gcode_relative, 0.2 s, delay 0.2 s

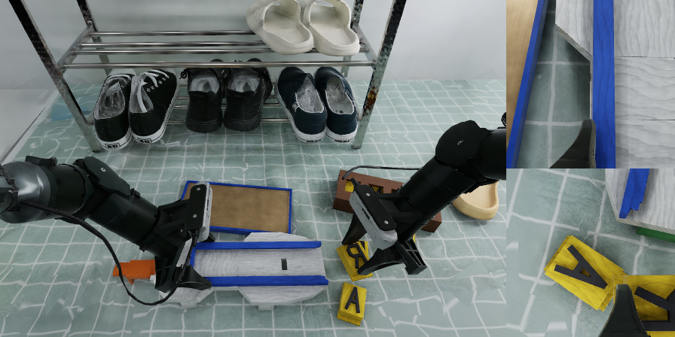R 248 -133 69, -13 47 -88, 97 24 -1, 47. L 245 113 58, 0 -55 -83, -100 0 0, 74. Camera 2 35 527, 69 0 -72, -1 -100 0

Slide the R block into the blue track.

T1 G91 G1 X0.7 Y1.0 Z-0.3 A0.3 B0.0 C0.3 S4.1
T2 G91 G1 X0.0 Y0.0 Z0.0 A0.0 B0.0 C0.0 S50.5
